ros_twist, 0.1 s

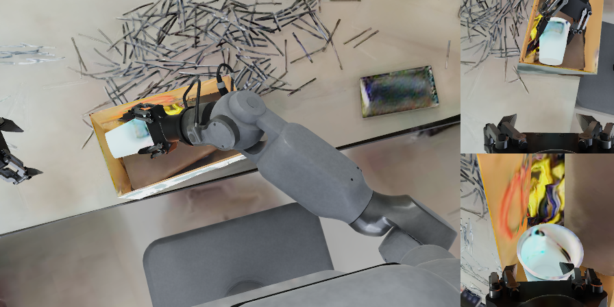R 419 150 93, 24 72 -65, -89 -10 -45, 63. L 403 310 210, -3 -28 -96, -96 -25 10, 87. Camera 152 7 1199, 16 -4 -99, -25 -97 0

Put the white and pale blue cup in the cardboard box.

right_twist: {linear: {x: -0.001, y: 0.002, z: -0.025}, angular: {x: 0.00, y: 0.00, z: 0.00}}
right_gripper: {position: 0.022}
left_twist: {linear: {x: 0.000, y: 0.000, z: 0.000}, angular: {x: 0.00, y: 0.00, z: 0.00}}
left_gripper: {position: 0.088}
